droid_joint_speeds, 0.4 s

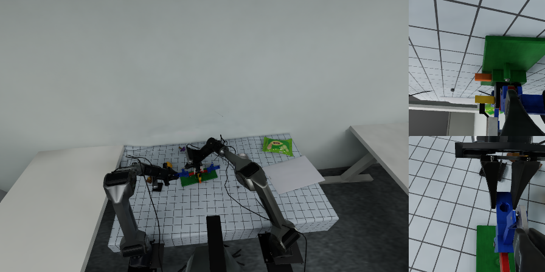R joints 32 141 -117 51 64 -93, 386 107 159, -15 70 -70, 98 21 1, 4. L joints 8 120 -61 -64 55 -47, 368 184 87, 15 -71 -69, 98 21 -1, 24. Camera -113 7 984, 66 -1 -75, -5 -100 -3

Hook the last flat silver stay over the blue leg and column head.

[-0.01, 0.01, 0.05, 0.02, -0.03, -0.05, 1.00, 0.00, 0.00, 0.00, 0.01, -0.01, 0.00, 1.00]
